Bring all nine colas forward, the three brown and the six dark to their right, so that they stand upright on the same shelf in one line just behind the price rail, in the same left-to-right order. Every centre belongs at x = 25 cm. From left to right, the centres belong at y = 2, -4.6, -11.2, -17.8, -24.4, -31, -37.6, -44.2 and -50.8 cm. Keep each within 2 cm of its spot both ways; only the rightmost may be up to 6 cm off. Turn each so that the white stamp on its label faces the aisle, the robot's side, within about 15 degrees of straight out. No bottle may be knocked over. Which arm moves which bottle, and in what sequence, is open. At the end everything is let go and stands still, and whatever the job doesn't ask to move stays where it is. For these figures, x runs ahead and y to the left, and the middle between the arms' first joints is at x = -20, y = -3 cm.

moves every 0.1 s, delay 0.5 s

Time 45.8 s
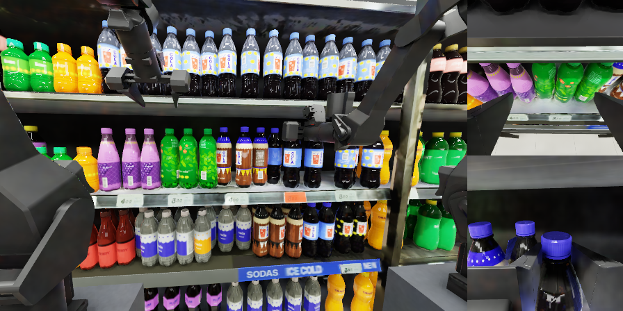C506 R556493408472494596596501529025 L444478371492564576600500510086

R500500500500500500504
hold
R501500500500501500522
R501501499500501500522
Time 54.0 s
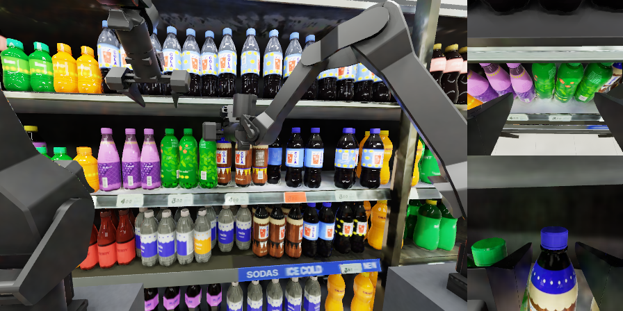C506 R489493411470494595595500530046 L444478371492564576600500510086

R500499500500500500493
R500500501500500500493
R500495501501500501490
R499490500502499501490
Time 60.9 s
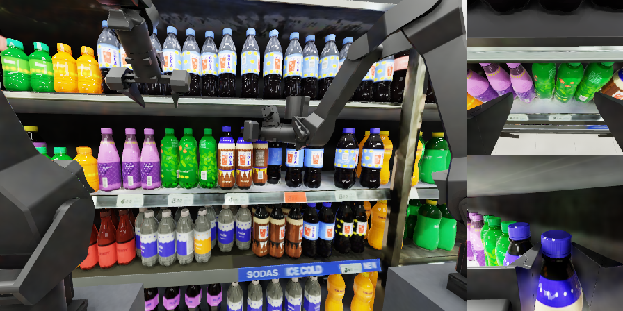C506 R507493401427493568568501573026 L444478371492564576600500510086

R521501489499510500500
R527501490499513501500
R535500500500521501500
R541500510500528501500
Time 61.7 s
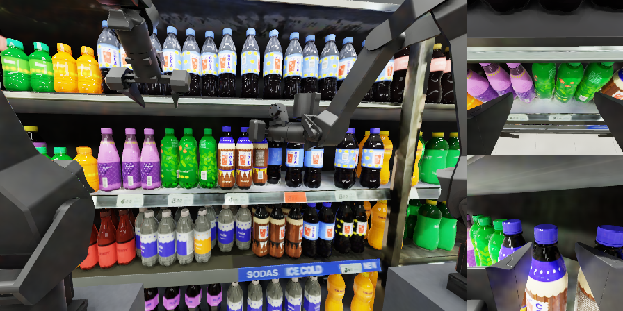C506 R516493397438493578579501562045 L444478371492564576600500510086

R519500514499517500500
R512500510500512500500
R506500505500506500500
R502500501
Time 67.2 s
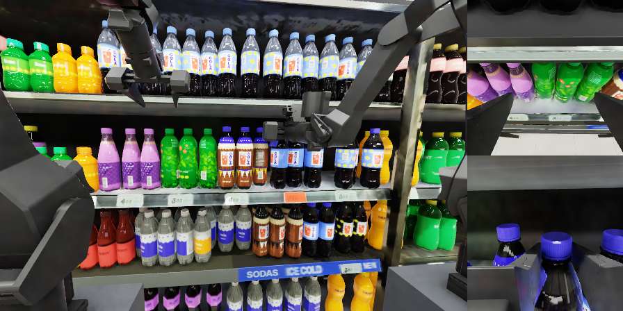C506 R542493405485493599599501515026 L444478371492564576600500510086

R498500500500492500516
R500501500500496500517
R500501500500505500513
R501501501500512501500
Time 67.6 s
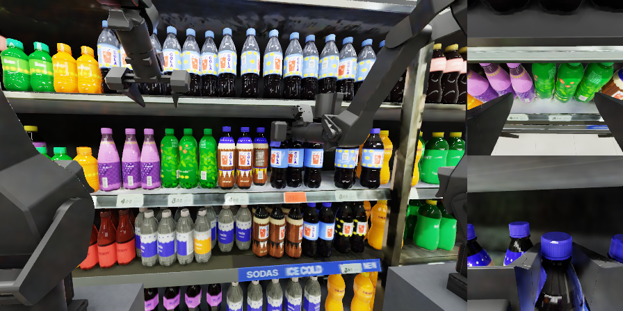C506 R541493405458493591591501542026 L444478371492564576600500510086

R502501501499521502500
R503500502499526502500
R502500501499523501500
R502501501499517501500
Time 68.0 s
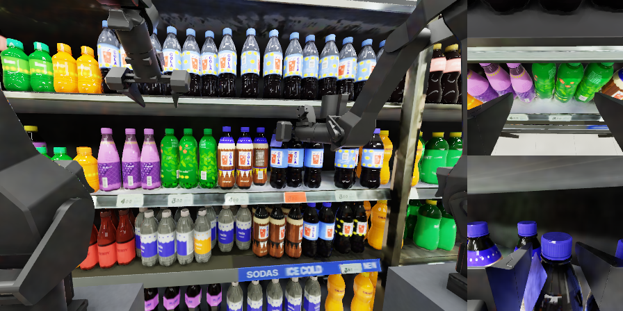C506 R541493405449492586586500551043 L444478371492564576600500510086

R501500501500509501477
R501501500500504500477
R500501500500495499489
R499501500500489499493
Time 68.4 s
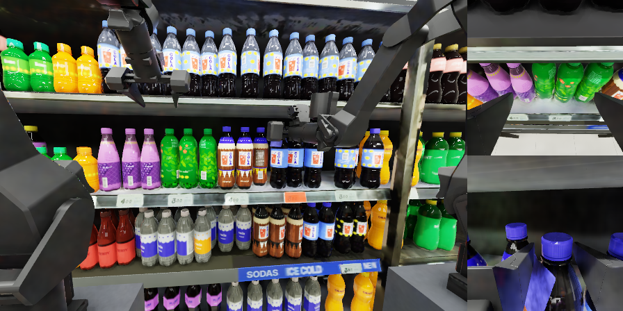C506 R542493405474492596597501526041 L444478371492564576600500510086

R498501499500480498492
R498501498500475498492
R498501498500478498490
R499501499500483499490
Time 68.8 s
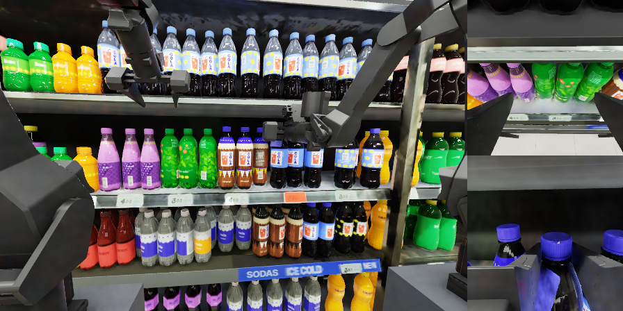C506 R542493405485492598599501516026 L444478371492564576600500510086

R499501500500491500516
R500501500500496500517
R500500501500505500513
R501500501499512500500
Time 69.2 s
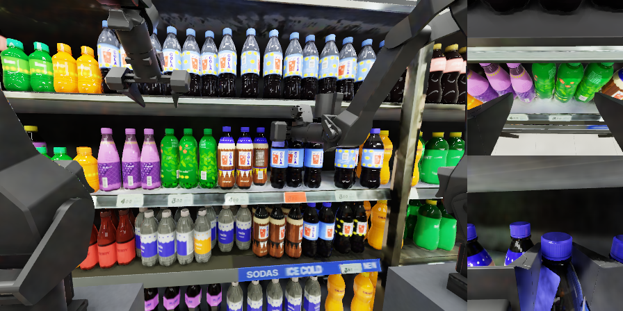C506 R541493405458493591591500542026 L444478371492564576600500510086

R501500502499521501500
R502501502499526502500
R502501501499523502500
R502501500500517501500
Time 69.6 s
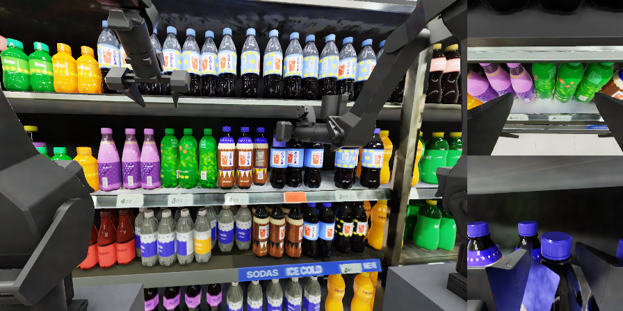C506 R541493405449492585586501552043 L444478371492564576600500510086

R501501500500509500477
R501501501500504500477
R500500501500495500489
R499500500500489499493
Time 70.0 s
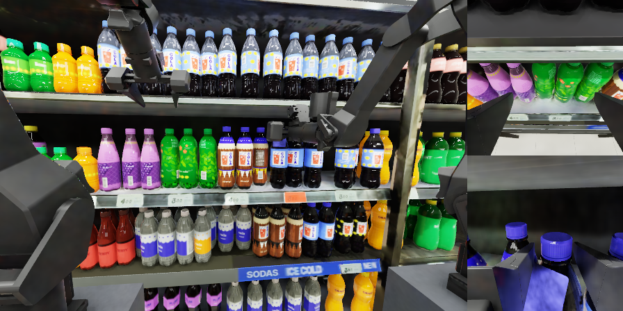C506 R541493405474493596597501526041 L444478371492564576600500510086

R498501499500480499493
R497501498500474498493
R498502498500477498490
R498501499500482499490
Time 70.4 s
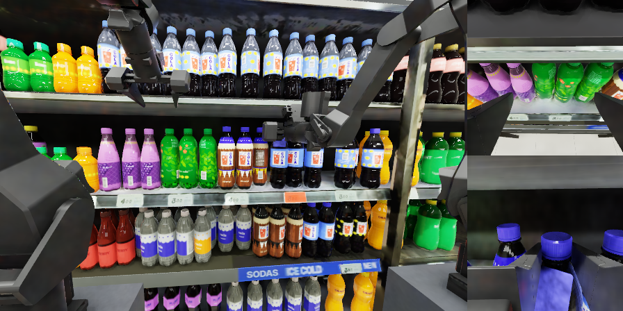C506 R542493405485492599599501515026 L444478371492564576600500510086

R499500500500491500490
R500501500500497500504
hold
hold
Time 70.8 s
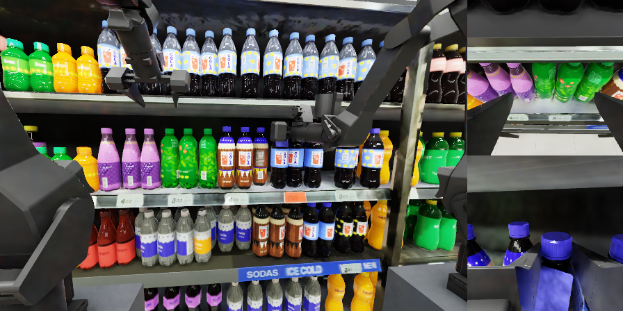C506 R541493405458493591591500542026 L444478371492564576600500510086

hold
R500501501499500500490
R500500500500501500522
R500500500500501500522
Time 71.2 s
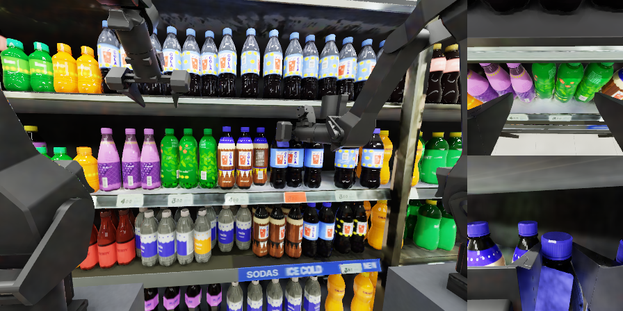C506 R541493405448492585585501553025 L444478371492564576600500510086

R504501494499504500516
R508500489500508500500
R508500482500513501500
R506500478500515501500
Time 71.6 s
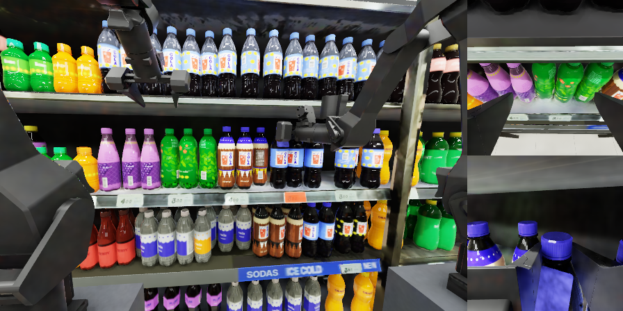C506 R541493405448492585585501552028 L444478371492564576600500510086

R494500479500515501500
R483500481499515502500
R472499492499514502500
R466499501499512501500
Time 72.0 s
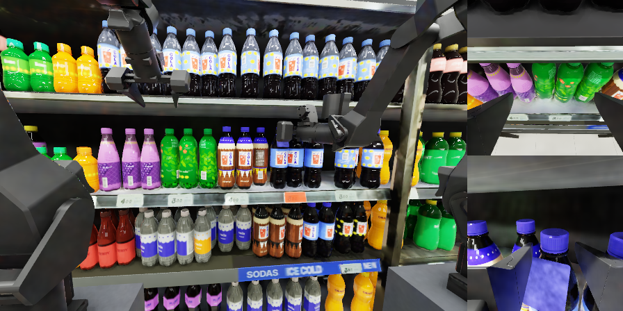C506 R543493402455493589589501546045 L444478371492564576600500510086

R469499514500509501500
R474498523500508501500
R483499522500505500500
R490499517500503500500
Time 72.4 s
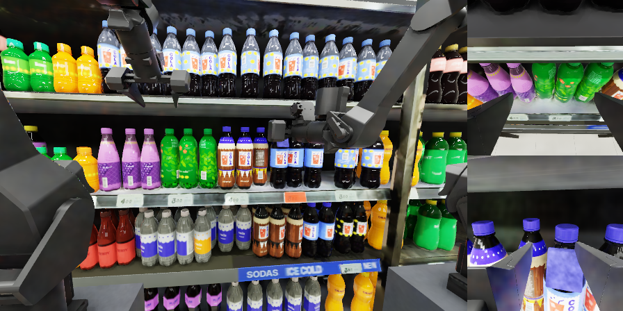C506 R539493394474493596596501526045 L444478371492564576600500510086

R496500509
R499499503
hold
hold
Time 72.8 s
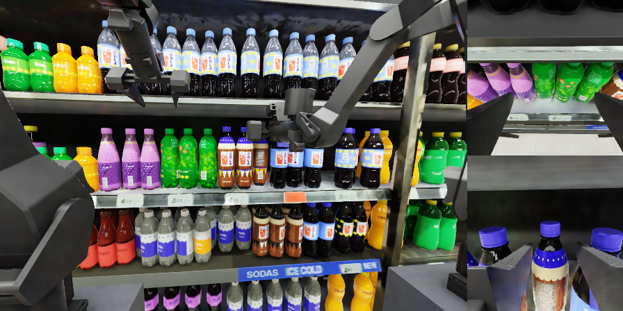C506 R527493400486493599599501515045 L444478371492564576600500510086

hold
R500500512500502500500
R500499523500503500500
R499499526500503500500
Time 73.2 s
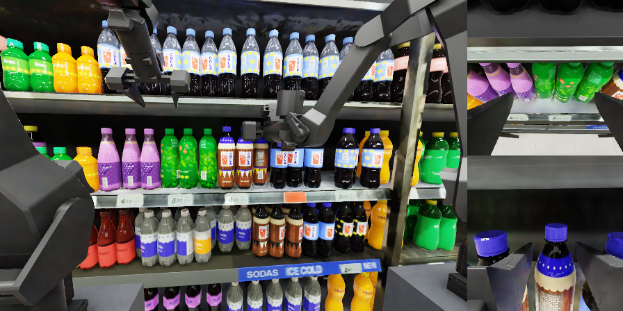C506 R525493403487493599599501513045 L444478371492564576600500510086

R497499522
R498500513500501500473
R499500505500501500473
R500501501500501500485
R499501500500500500493
R500500500500500500493
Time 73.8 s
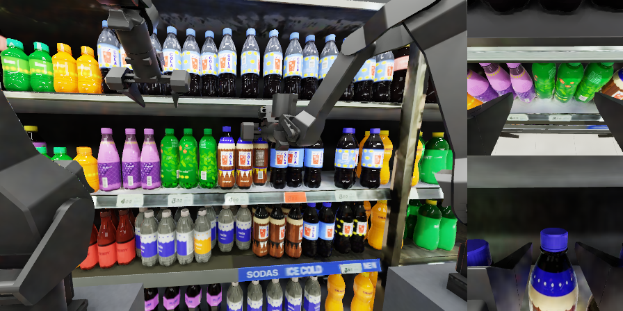C506 R525493411491493599600501509045 L444478371492564576600500510086

R500500500500500500493
R500496500501500500490
R500492500
R499494495502496500490
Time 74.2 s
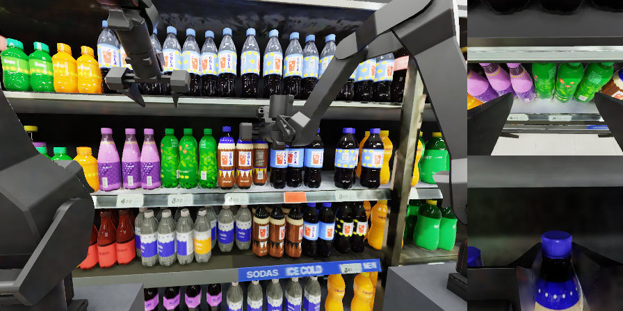C506 R525493414491493599600501509026 L444478371492564576600500510086

R500495491502492500490
R500496488502484500490
R499496487501479499490
R499496484501476499490
R499497482502476499490
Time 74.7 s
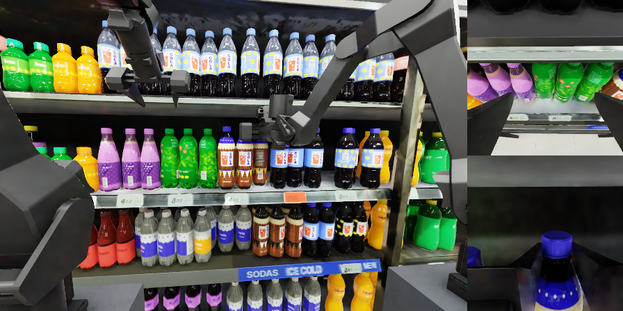C506 R525493413491493599600500509025 L444478371492564576600500510086

R499497481502478500490
R500496481502480500490
R500497485501484499490
R501497489501488500490
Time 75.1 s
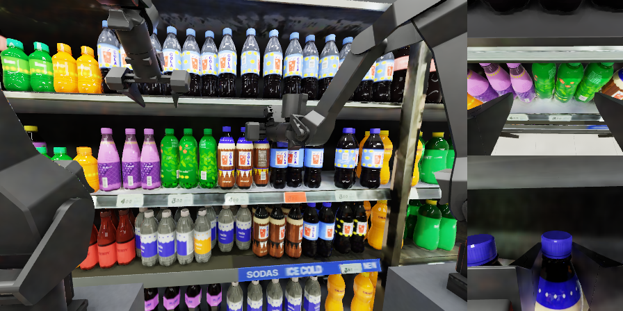C506 R525493409469494595595500531025 L444478371492564576600500510086

R500499494501494500490
R500504497500497499490
hold
hold
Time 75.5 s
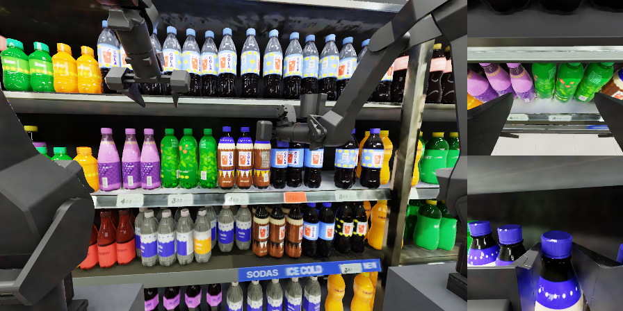C506 R524493402443493582582501557025 L444478371492564576600500510086

hold
hold
R500500500500501500517
R500500501500502500517
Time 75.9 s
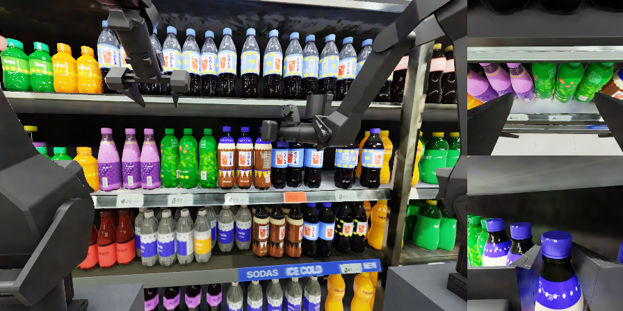C506 R525493400436493577577501564025 L444478371492564576600500510086

R500499502500508501513
R500499502499515501500
R501500503499527502500
R503500503499535502500
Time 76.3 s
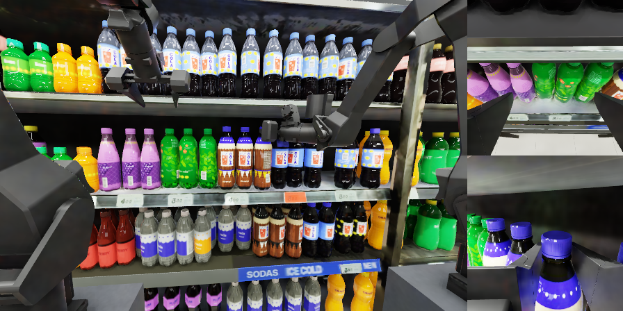C506 R525493400436493576577501564027 L444478371492564576600500510086

R504501502499531502500
R504500501499524502500
R501500500499512501477
R500499500500505500477
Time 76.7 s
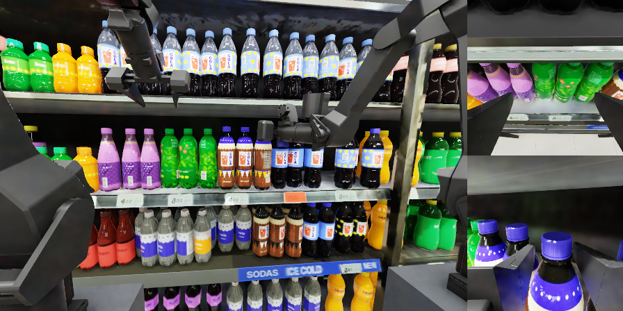C506 R524493400448493585585501552041 L444478371492564576600500510086

R500500500500493499489
R499500500501485499493
R498500499501473498493
R497501498501465498493
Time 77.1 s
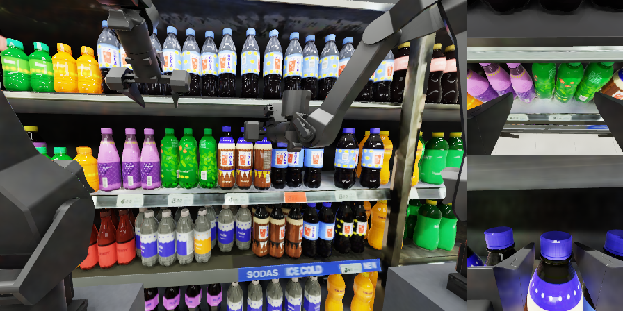C506 R525493401483493598598501517035 L444478371492564576600500510086

R498500497501470498490
R498500497500478499490
R499500500500489499516
R500500501500495500517
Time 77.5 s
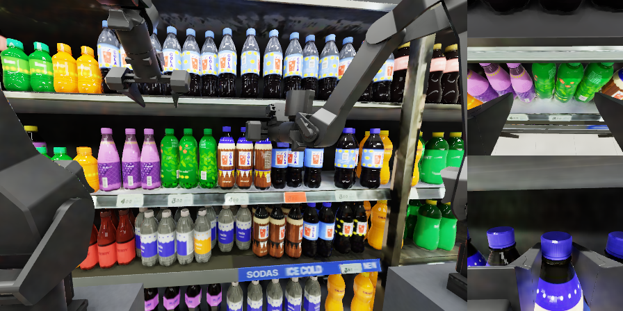C506 R525493401470493595595501530026 L444478371492564576600500510086

R500500501500507501513
R501500501499516501500
R502500502499528502500
R504500503499536502500
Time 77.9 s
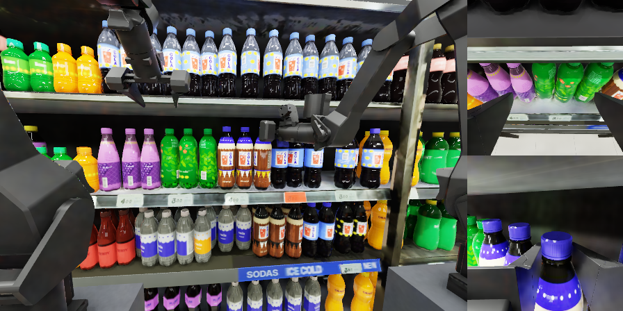C506 R524493400438493578578501562027 L444478371492564576600500510086

R504500502499532502500
R504500501499524502500
R502499501500512501477
R501499500500506500477
